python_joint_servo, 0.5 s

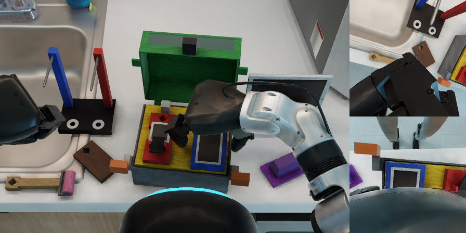R joints -57 -32 33 28 -32 -47 30, 329 -26 74, -17 5 -98, 0 100 5, 72, tips -44 38 122, -45 119 117, -61 44 48. L joints -44 95 -44 14 23 -52 18, 295 232 149, 16 -13 -98, 33 -93 17, 0, tips 35 86 117, 35 91 113, 60 45 48. Camera -114 -2 757, 59 3 -81, 4 -100 -2
right.servo_j([-0.993, -0.556, 0.574, 0.484, -0.557, -0.818, 0.524])
right.gripper.move(0.072)
right.move_thumb(-0.044, 0.038, 0.122)
right.move_index(-0.045, 0.119, 0.117)
right.move_middle(-0.061, 0.044, 0.048)
left.servo_j([-0.765, 1.654, -0.763, 0.237, 0.401, -0.907, 0.307])
left.gripper.move(0.000)
left.move_thumb(0.035, 0.086, 0.117)
left.move_index(0.035, 0.091, 0.113)
left.move_middle(0.060, 0.045, 0.048)

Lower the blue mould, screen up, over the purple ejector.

right.servo_j([-0.969, -0.557, 0.581, 0.481, -0.582, -0.804, 0.505])
right.gripper.move(0.079)
right.move_thumb(-0.044, 0.039, 0.122)
